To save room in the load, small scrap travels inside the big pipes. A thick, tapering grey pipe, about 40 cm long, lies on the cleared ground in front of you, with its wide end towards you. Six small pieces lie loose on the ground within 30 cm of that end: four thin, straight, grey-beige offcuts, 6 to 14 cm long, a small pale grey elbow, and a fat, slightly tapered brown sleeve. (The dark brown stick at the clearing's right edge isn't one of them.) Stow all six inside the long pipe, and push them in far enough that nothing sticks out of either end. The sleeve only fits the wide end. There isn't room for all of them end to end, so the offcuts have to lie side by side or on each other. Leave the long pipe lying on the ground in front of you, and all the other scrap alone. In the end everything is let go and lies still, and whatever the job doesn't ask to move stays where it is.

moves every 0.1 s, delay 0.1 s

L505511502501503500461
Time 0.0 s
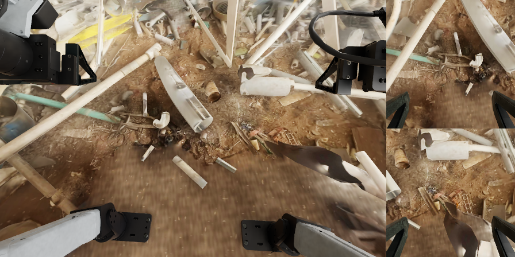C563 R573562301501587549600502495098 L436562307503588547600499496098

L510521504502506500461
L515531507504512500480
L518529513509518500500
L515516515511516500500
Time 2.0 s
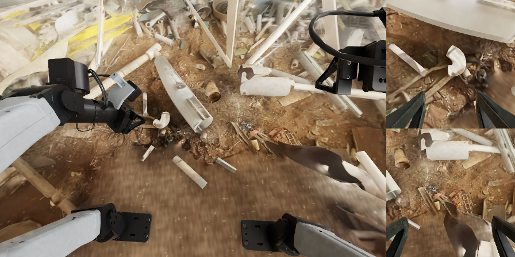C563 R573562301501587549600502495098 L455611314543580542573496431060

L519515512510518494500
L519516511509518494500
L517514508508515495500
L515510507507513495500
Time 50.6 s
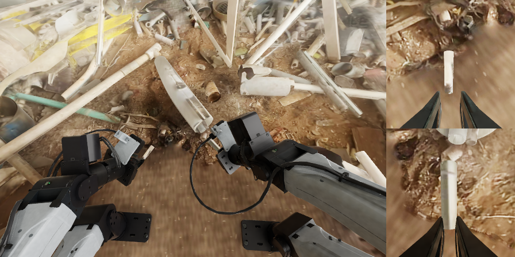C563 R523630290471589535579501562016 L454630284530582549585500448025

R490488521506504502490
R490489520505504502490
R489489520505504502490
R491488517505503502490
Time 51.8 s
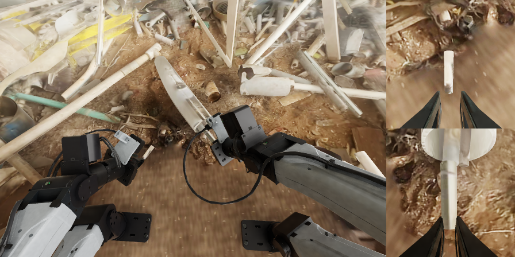C563 R519628296472587540582500557016 L454630284530582549585500448025

hold
hold
hold
hold
R494501508502500502490 L501503502500500500513
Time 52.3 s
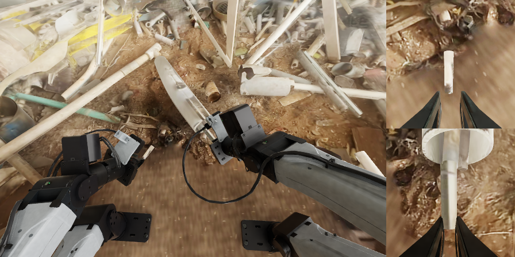C563 R519627296472587541582500557016 L454630284530582549585500448025

R488501516504500503490 L502506505500501500513
R482500524506500505490 L502509506500501500507
R480496528508500506490 L501512506
R480493529509501507490 L501511505
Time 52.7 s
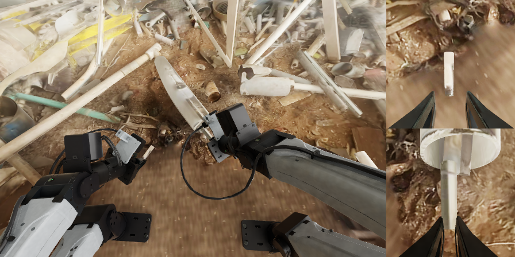C563 R516630300471586542582500557016 L454631285530582548585500447037

R483492524508501506490 L500509505
R486492520507501505490 L500507504
R488493517506500504490 L500507503
R490494515505500504490 L500507502
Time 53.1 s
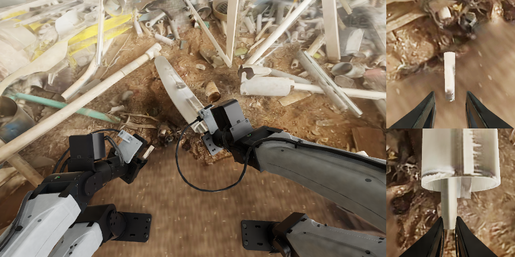C563 R512629306467582547582500557016 L455634286530582548585500447037

R491495514505501503490 L500506502
R492495512504501503490 L500506501
R492495512504500503490 L500506501
R492495512504500503490 L501507500
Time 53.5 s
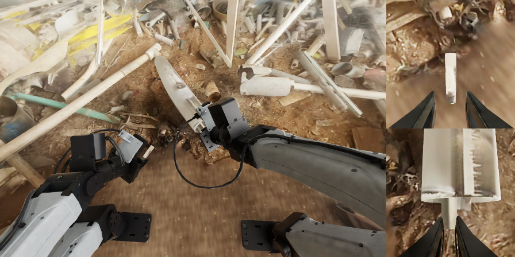C563 R510629309466580550582500557016 L454634286530582549585501447037

R494495510504500503490 L501507500
R495496507503500502490 L500505500
R497496505 L500504500
R498497504 L499504500
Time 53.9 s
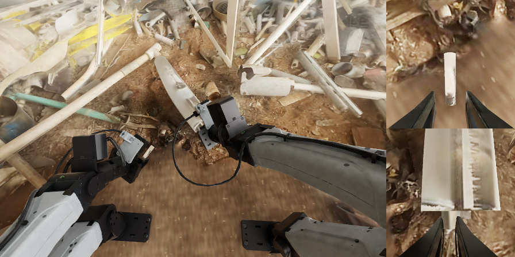C563 R508629311465578551582499557016 L455635287530582549585501447037

R498497503 L499504499
R498497503 L500504499
R498497503
R499498502
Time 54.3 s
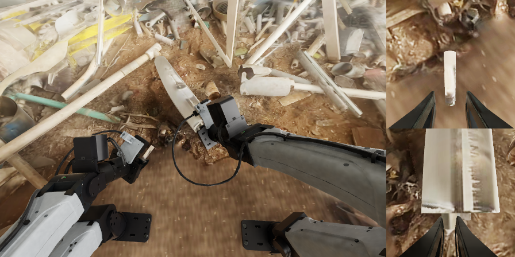C563 R508628311465578552582499557016 L455636286530582549585500447037

hold
hold
hold
hold
R500501500500500500514 L500500499500500500463
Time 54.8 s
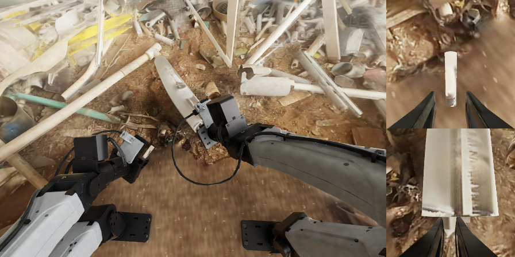C563 R508628312464577553582499557016 L455636287530582549585501447037

R500501500500500500509 L500500499500500500463
R500501500499500500507 L500500499500500500485
L500501499500500500490
L500501499500500500490
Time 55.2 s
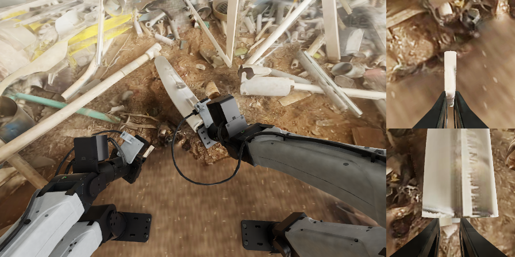C563 R508628312464577553582499557025 L455636286530582549585501447011

L500501499499500500490
hold
R506501493 L502490498499499500490
R510501487 L505478497500498500490
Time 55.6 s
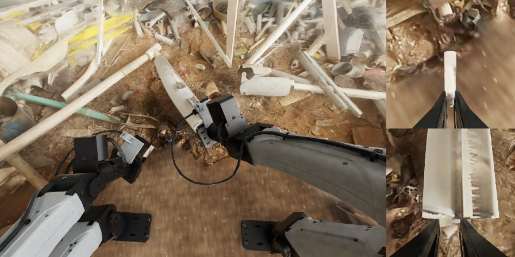C563 R507628312464577553582500557025 L455636287530582549585501447011

R515498479 L518474493499491500490
R519495472 L528471495500484499490
R517494476 L523479496499482499490
R516487488 L518486501498473498490
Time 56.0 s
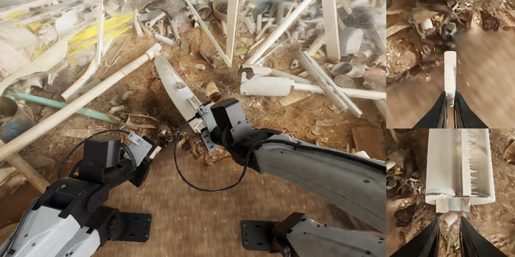C563 R510626308464577553582500557025 L464630283531581549584501445011

R517482497 L517489507499467499490
R515484499 L518487510501472499490
R511477511 L523483518505469497490
R510476518 L527479526508465496490
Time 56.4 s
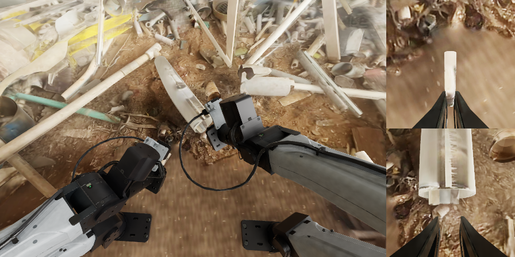C563 R514621308465577553584500555025 L472632279519587546591501459011

R509482516 L528478524509472495490
R509488519499497499500 L533478525509472494490
R509495520497496498500 L533480524509470494490
R508497517497496498500 L530481521508476495490
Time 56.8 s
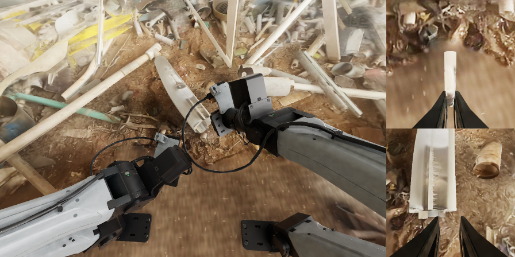C563 R517614317465576555584499554025 L481631282506586550598503481011

R508494522499496499500 L531484519507475496490
R508494524499496499500 L529486518506474497490
R506496520499496499500 L524488516505478499490
R507496523499496499500 L526489514504478500490
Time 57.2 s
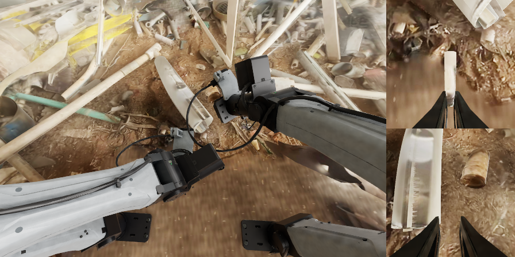C563 R520612326466576555584499554025 L494628286499584554600500502011

R508496524498496500500 L524489514504476501490
R507497521498496500500 L520491513503480503490
R508496523499496500500 L522492513503479503490
R507496523498496500500 L520492514503478504490
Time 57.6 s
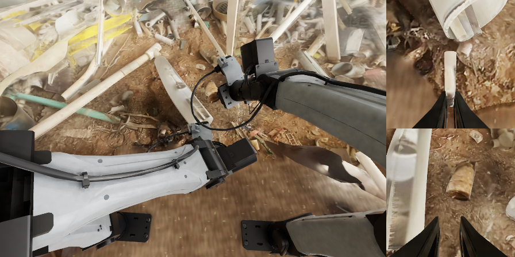C563 R523609336466576555584499554025 L505627290491584553598497521011

R506496520498496500500 L516493513502481505490
R507496518498497500500 L514493512502482504490
R506498513498496499500 L507493511502483506490
R504498513498496500500 L509494512502484506490
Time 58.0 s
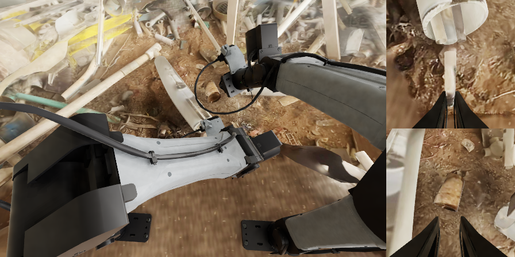C563 R526607345466576555584499554025 L515627294483584551592496538011

R504500511498497500500 L506496511502486507490
R503501507497497500500 L498497510501489507490
R503501504497497500500 L493496511501491507490
R502501502497497500500 L491496511501493507490
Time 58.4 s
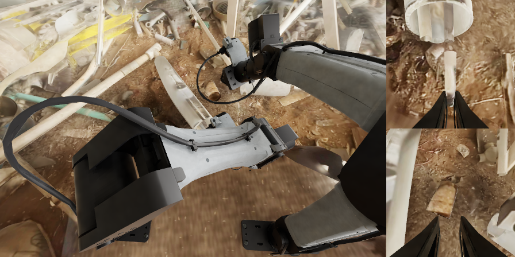C563 R527606350466576555584499554025 L521627297477584549587495549011

R502502501498497500500 L492497511501494507490
R502502501498497500500 L492498512501495507490
R502502501498497500500 L492499512501495507490
R502502502498497500500 L493499512501495507490
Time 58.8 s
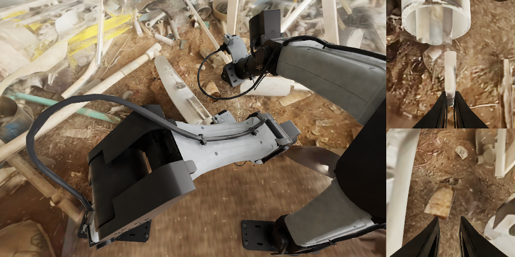C563 R527605352465576554584499555025 L522627299475584547584495554011

R501502500498498500500 L492498510501496507490
R500503498498498500500 L490497507501498507490
R500504497498498500500 L489496504501499507490
R500504497498498500500 L489496504501499507490
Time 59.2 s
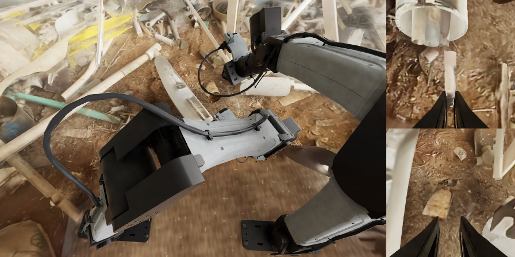C563 R528605353466577554584499555025 L523628301473584546583496556011

R500503497 L489496504501499506490
R500503497 L490496504501499506490
R500501498 L491497504501499505490
L494498503501499504490
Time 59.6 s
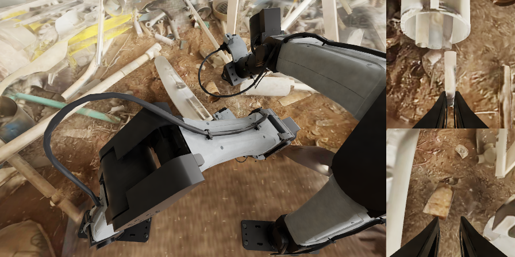C563 R528605352465577553583499556025 L522627301471584546583498556011

L496499502501500503490
hold
hold
hold
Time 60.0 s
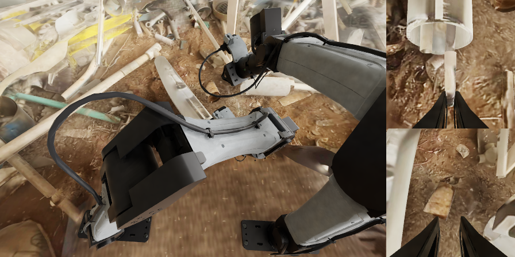C563 R528605352464577552582500557025 L520627302468582547582500557011

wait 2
L496501507501500501490
L490501514503500502490
L485501521504500503490
L484502523505500503490
L485502521505501503490
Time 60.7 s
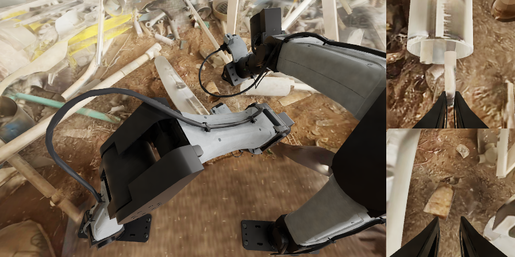C563 R528605352464577552582500557025 L517626306465580549581500558011

L489501515504502503490
L492500512504503502490
L494500510503502501490
L494500510503502501490
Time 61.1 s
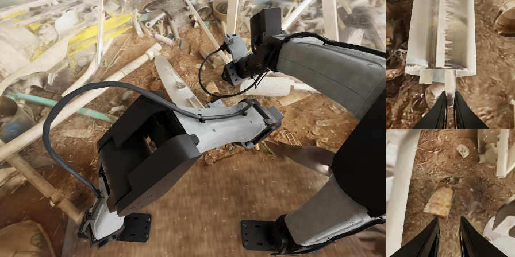C563 R528605352464577552582500557025 L514627311462577551581501558011

L495498510503502500490
L494499509503502501490
L494498508503501501490
L496497507
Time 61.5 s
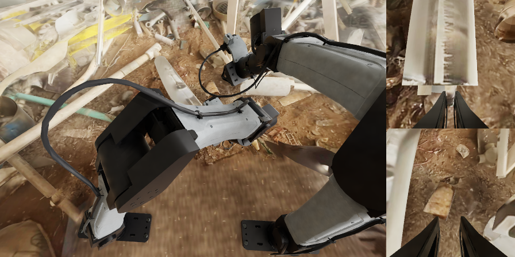C563 R528605352464577552582500557025 L512628314461576553582501558011

L497498505
L499498503
L499499501
L500499501
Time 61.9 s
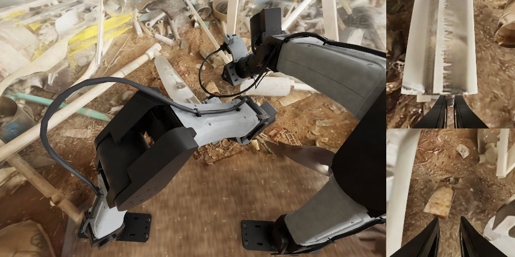C563 R528605352464577552582500557025 L511627315461575553581501558011

hold
hold
L500497500
L500496500
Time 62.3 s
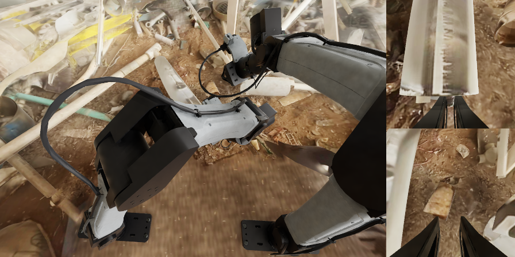C563 R528605352464577552582500557025 L511628315461575554582502557011

L500495501
L501495501
L501495501
L500496500
